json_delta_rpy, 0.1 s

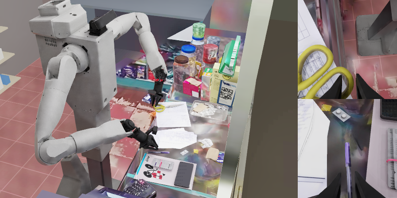R 475 -126 41, 73 22 -65, 29 -96 0, 19. L 310 279 22, -3 -49 -87, -100 7 -1, 19. Base. Head 0 59. Camera 935 -1381 1284, -31 77 -56, 93 37 0

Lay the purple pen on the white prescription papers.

{"right": {"position": {"x": 1.7, "y": 2.0, "z": 0.5}, "rotation": {"roll": 0.5, "pitch": -0.2, "yaw": 1.4}, "grip": 0.23}, "left": {"position": {"x": -0.7, "y": -3.2, "z": 3.7}, "rotation": {"roll": -0.4, "pitch": 0.1, "yaw": -0.4}, "grip": 0.23}}
